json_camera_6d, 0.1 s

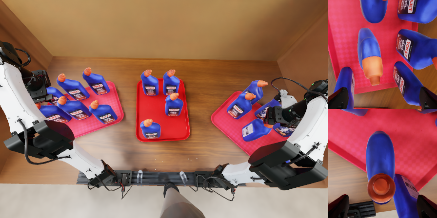R 460 57 619, 3 37 93, 98 16 -9, 68. L -474 -69 612, -14 23 96, -36 -92 17, 72. Camera 811, 1 -42 -91
{"right": {"position": [0.460, 0.057, 0.619], "rotation": [0.182, -0.914, 0.363, 0.983, 0.158, -0.094], "gripper": 0.068}, "left": {"position": [-0.474, -0.069, 0.612], "rotation": [-0.923, 0.325, -0.207, -0.361, -0.917, 0.169], "gripper": 0.072}}

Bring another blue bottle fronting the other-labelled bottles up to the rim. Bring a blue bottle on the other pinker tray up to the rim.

{"right": {"position": [0.457, 0.077, 0.653], "rotation": [0.163, -0.889, 0.427, 0.986, 0.156, -0.053], "gripper": 0.067}, "left": {"position": [-0.474, -0.069, 0.612], "rotation": [-0.923, 0.324, -0.207, -0.360, -0.918, 0.168], "gripper": 0.072}}
